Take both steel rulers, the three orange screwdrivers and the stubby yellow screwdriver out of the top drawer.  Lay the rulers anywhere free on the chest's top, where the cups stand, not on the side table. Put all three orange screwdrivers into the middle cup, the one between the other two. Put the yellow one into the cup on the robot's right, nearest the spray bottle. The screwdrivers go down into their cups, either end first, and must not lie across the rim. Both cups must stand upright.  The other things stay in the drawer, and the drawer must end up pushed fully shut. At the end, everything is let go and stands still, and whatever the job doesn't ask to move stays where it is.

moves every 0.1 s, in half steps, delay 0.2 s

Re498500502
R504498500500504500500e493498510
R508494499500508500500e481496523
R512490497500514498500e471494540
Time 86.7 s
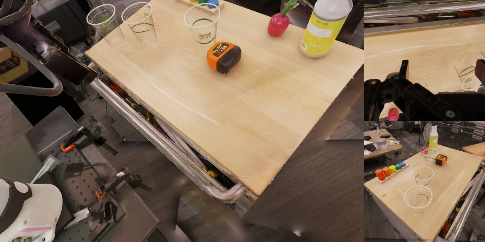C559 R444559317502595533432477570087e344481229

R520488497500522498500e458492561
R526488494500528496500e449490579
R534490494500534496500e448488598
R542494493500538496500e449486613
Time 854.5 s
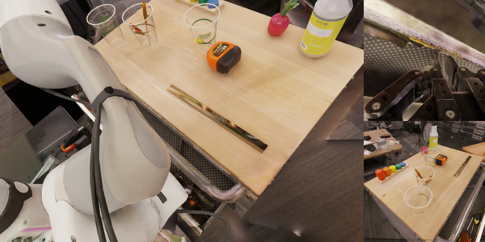C559 R467639289513584553402501522015e397537344

R506486498509536511500
R504486502513540511506
R502486504515544511506
R497486508517544511507
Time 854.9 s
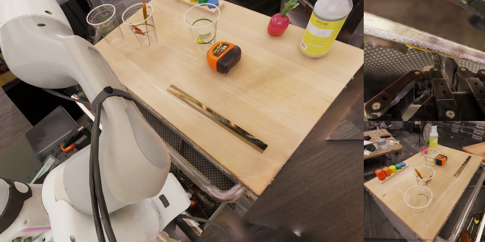C559 R468639288514584552406495534016e397537344

R495486510517546511500
R493484510514534507500
R491484509512522503500
R491484509510512501500
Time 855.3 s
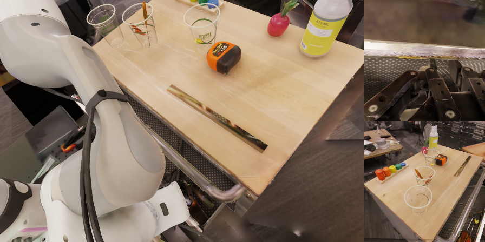C559 R470639288520583552416488552023e397534344

R490486507508506499500
R490488505506504500500
R490488505506504500500
R492488503
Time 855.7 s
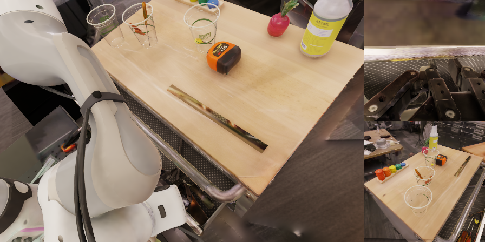C559 R470639289522582553419485557023e397532344

R494490502
R498492502
R502494500
R504496498
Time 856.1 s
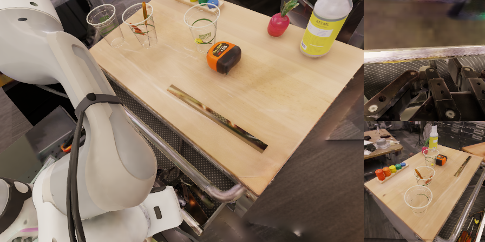C559 R468638289523581554420484558023e397529343

R502498496
R500500494
R500502496
R498502496
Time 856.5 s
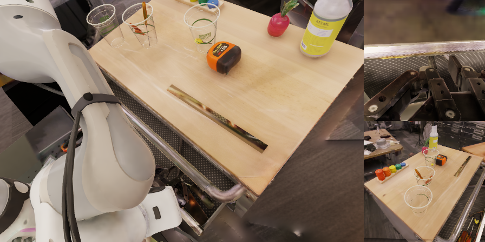C559 R469637290524581554421484559023e397528343

hold
hold
hold
hold
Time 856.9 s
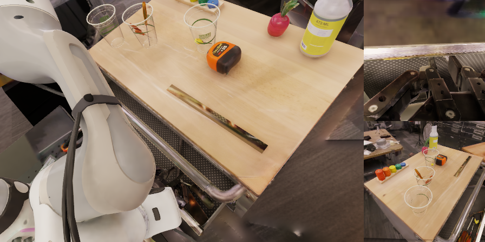C559 R468637289523581554420484558023e398528343

hold
R502504502
R502506504
R500510504
R498512502
R498514502
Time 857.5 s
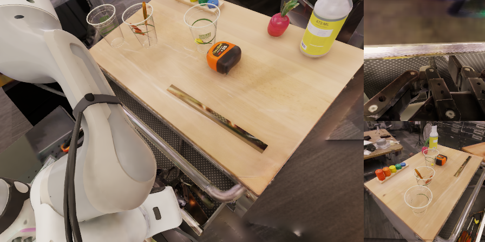C559 R469637289523581554420484558023e398528343

R498518502
R498520504
R498520504
R500516502
R502514500
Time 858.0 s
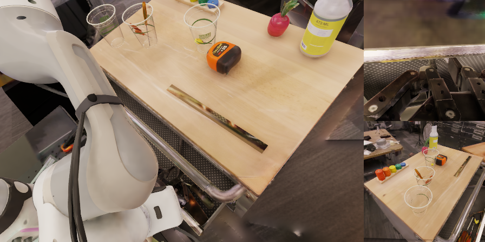C559 R468638290522581555420483557023e398528343

R504512500
R504512500
R504512500
R504510500
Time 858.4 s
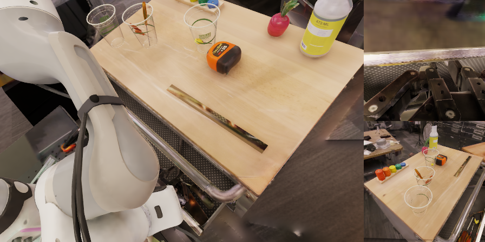C559 R468639290521581555420483557023e398528343

R504506498
R502504496
R502502496
hold
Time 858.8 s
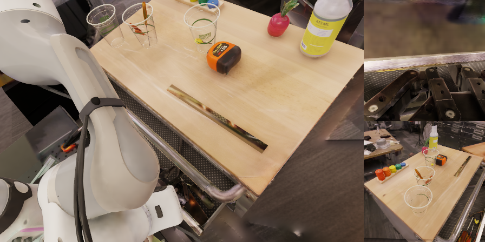C559 R468640290522581555420483557023e399528343

hold
hold
hold
hold
hold
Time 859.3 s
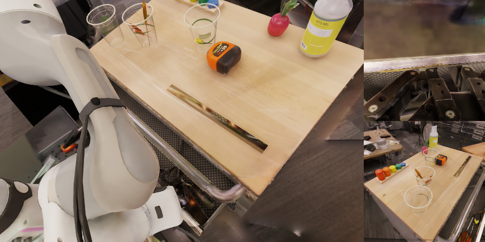C559 R468640290523581554420484558023e399529343

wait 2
R500500504500500500476
R500500506500500500476
R503500508498500496480
R503500510496500494489
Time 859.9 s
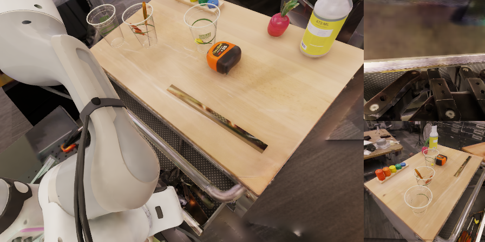C559 R469640290523581554420484558016e398529343

R497502508492500495493
R490502507490500493495
R491502509490500493500
R489502509490500493500
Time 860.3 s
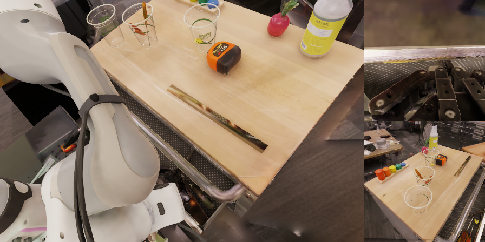C559 R471640291526580554419487558004e397529343

R489502509492502493500e456476503
R489502511492502493498e458472501
R489502513491502491498
R489502515491502491498
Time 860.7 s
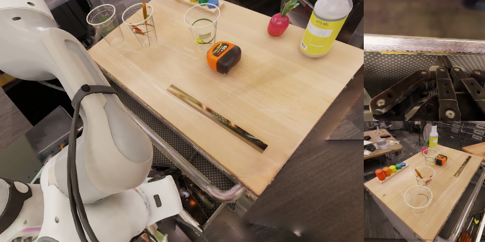C559 R472640292530581550419494558002e391529344

R487502513496502494498
R485502513
R485502509
R485502509
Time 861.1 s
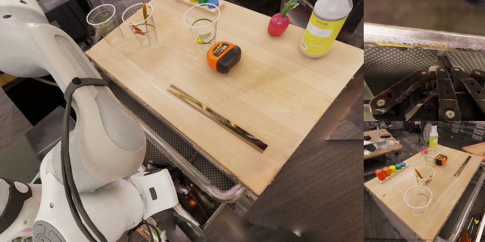C559 R473640292534582546419500559002e387528345

R485502509
R485502509
R485502509
R485502509
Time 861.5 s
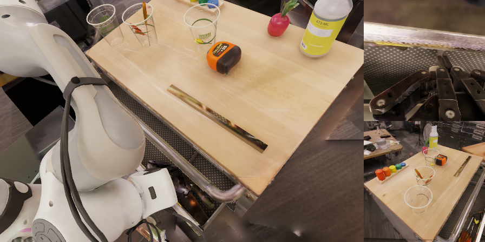C559 R473640293534582546419501559002e386528345

R485502509
R484502507
R486502507
R488502507
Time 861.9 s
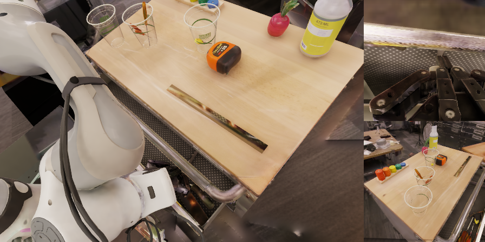C559 R472640293535582546420501559002e386526345

R490502505
R494502502
R496502500
hold
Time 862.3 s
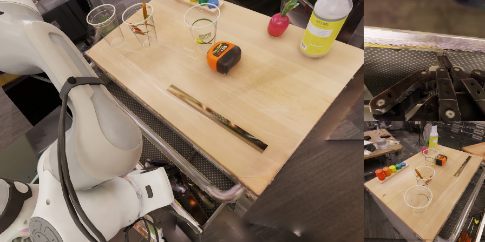C559 R471640294534582547420500559002e386525344

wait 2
R498500500
R496498500502498500498
R494496502
R490496507
R489496509
R487496513
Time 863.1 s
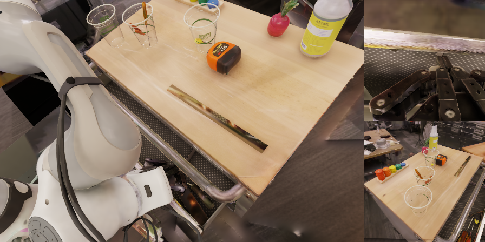C559 R470640294534581547419500559002e385525344

R487496513e488478495
R487496515e488476495
R489496515
R487496515
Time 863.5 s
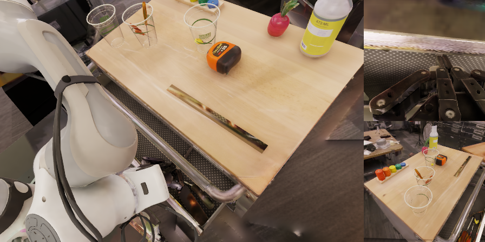C559 R468640296534581548419499558002e383523344

R489496515
R489496515
R495496510
R500496506e498488496
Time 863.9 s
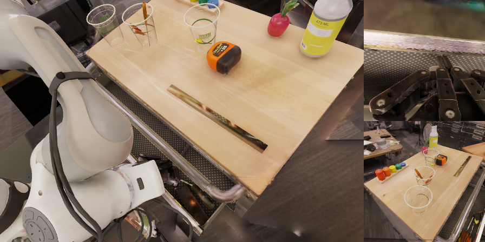C559 R466640298533581548419499558002e381520343

R504496502e504492498
R506496498
R508496497
R508496497
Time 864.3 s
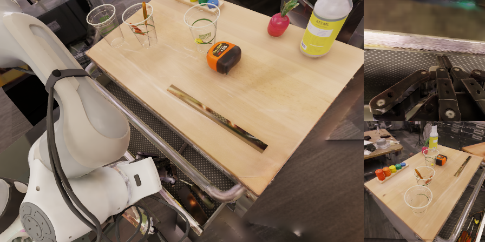C559 R465640299533581548419499558002e379519343

R508496497
R508496497
R508496497
R508496497
R508496497
R508496497
R508496497
R508496497
R506496500
R506498500
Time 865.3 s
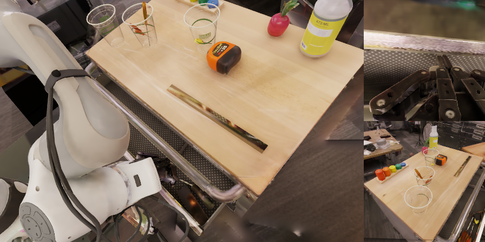C559 R465640299533581548419499559002e380518343

R504498502
R504498502
R502498502
hold
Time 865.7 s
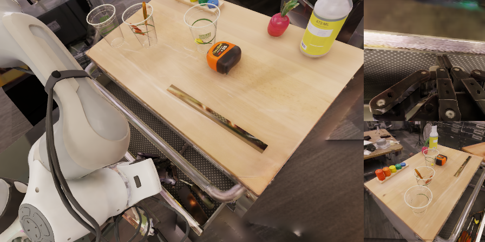C559 R465639298534581547419499559002e380518343

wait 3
R500502502
R500504502
R498504502498500500514
R498506500
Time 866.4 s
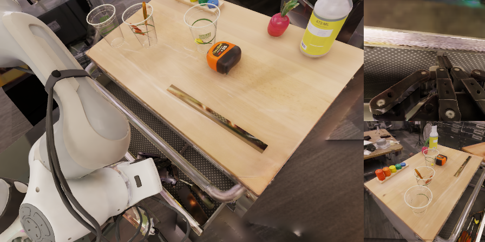C559 R466639299534581548419500559002e380518343

R498506500498500500510
R498506500e504490496
R498506498e504490496
R498506498
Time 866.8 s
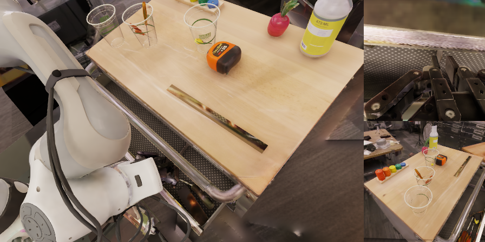C559 R466639299534581548419500559015e380518343

R496506498
R496506500
R496506500
hold
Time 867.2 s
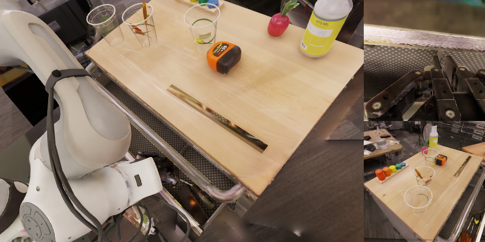C559 R466639299535581547419500559013e381517342

hold
hold
hold
R498500494496500502500
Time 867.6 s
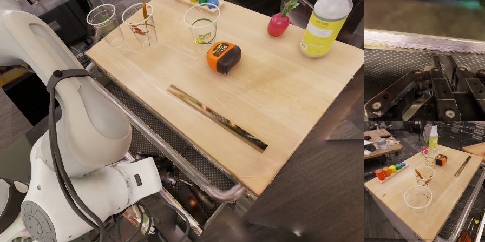C559 R465640299534581547419500559013e381517342

R495502490490500507500
R491502487485500511500
R487502487481500515500
R485500489481502517500
R485496491479502519500e458496499
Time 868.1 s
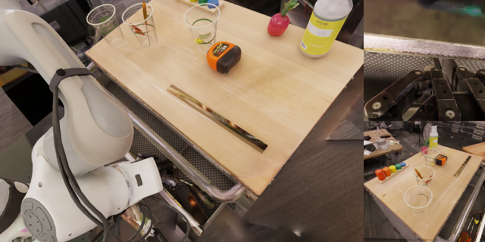C559 R465641297533584543419501558013e380517342

R485494491479502519500e458498499
R485494491477502520500
R485492491477504518500
R485492491477504518500
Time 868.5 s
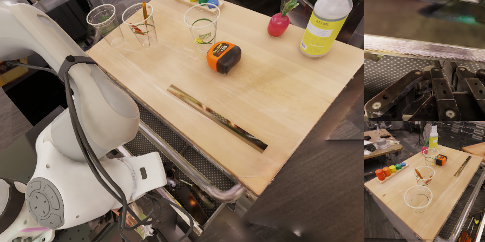C559 R463642295526590535418501558013e378516342

R485492489477504518500
R487492489477504518500
R493492490483504513500
R497492492487504509500
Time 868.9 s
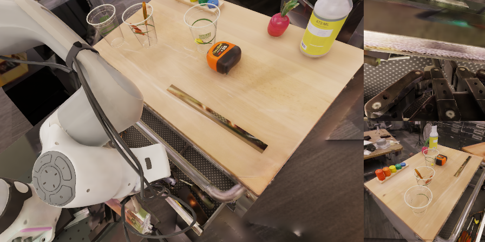C559 R461643293518595526418500557013e375516342

R499492492490504505500
R499492490492506505500
R497492492494506502500e480510503
R497492492494506502500
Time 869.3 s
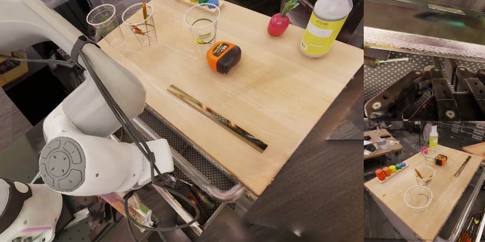C559 R461643293515596522418500557013e374516342

R500492494494504502500
R498494494
R498496494
R498500494
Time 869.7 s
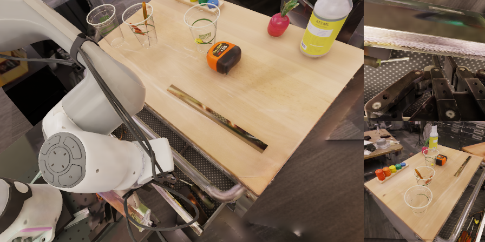C559 R461642293514597520419500558013e373516342

R498500496
R496502496
R496502498
R496502502
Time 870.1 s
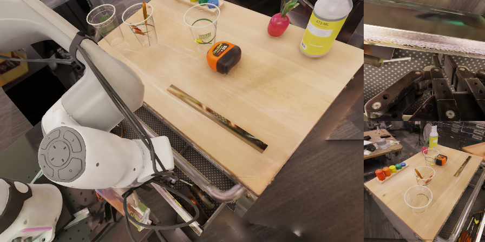C559 R461641292514597518419501559013e371518342

R496502504
R498502504
R498502504
R498502504
R498502504
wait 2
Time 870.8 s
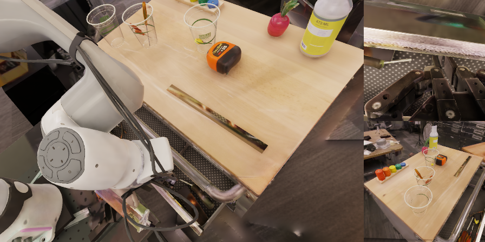C559 R461642292514597518419501559013e371518342

hold
hold
hold
R500500500502500500486
R500500500502500500486
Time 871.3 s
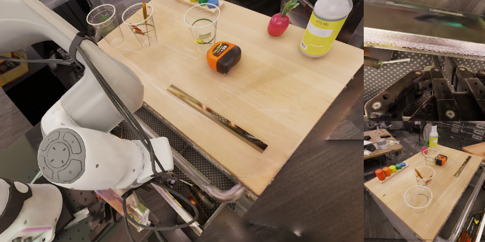C559 R461642292514597518419500559013e371518342

R500500500502500500489
hold
hold
hold
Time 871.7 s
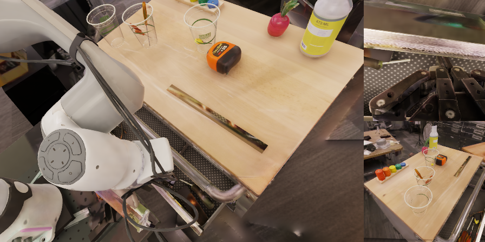C559 R461642292514597518419500559002e371518342

hold
hold
hold
hold
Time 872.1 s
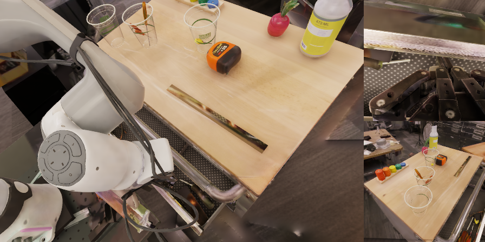C559 R461642292514597519419500559002e372517342

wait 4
R504494502499496492497
R506488504501494484497
R504488504501494484497
R500486504499490482497
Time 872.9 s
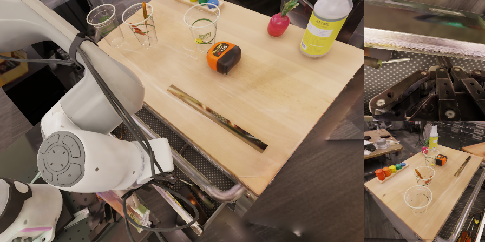C559 R461641292516597520419501558002e371517342

R496486504497486480497
R498488504495482478497
R496490502493480478497e451500493
R496492500489478479497e452504495
